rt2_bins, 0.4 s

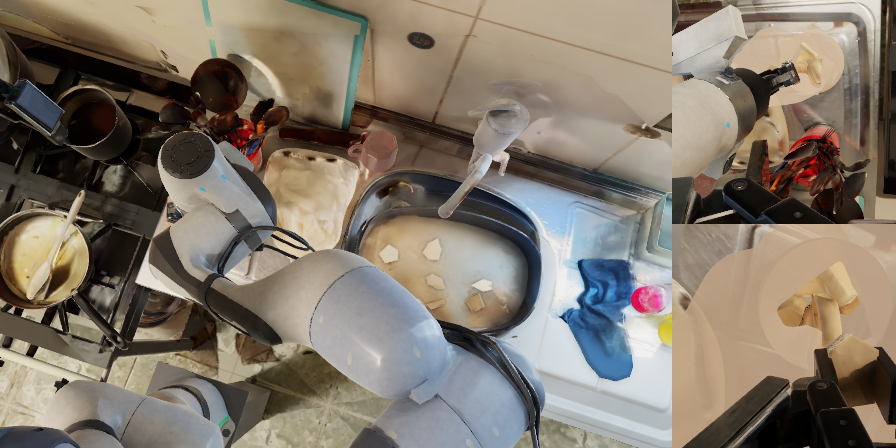R 349 292 329, -6 11 -99, -36 92 12, 23. L 332 434 694, -10 -23 -97, 0 97 -24, 88. Camera 186 -1 1368, 22 7 -97, 30 -95 0

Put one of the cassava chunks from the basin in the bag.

0 126 132 90 128 128 128 254 128 128 128 128 128 128 0
